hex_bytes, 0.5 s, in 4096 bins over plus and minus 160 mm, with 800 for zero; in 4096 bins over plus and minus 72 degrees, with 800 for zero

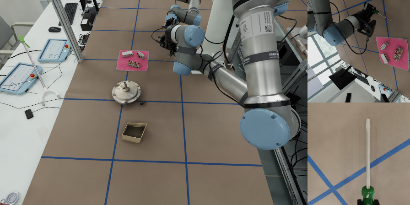R 142 949 1158, 11 98 15, -80 0 59, 23. L 40 569 854, -37 48 80, -33 73 -59, 50. Camera 1002, 0 81 58, 100 0 0

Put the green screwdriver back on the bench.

7FF7FF81F7FB7FD7F8FEA8008008008008008006E9
